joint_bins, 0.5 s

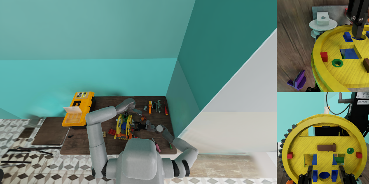R joints 30 42 -64 -94 46 -18 34, 366 61 156, 14 99 3, 99 -14 0, 52. L joints -123 12 134 -83 -42 42 -71, 458 151 183, 1 28 -96, -99 13 2, 18. Camera -48 -1 1192, 64 1 -77, 0 -100 -1

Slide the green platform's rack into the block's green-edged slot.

128 128 128 128 128 128 128 192 124 133 127 115 126 134 132 0
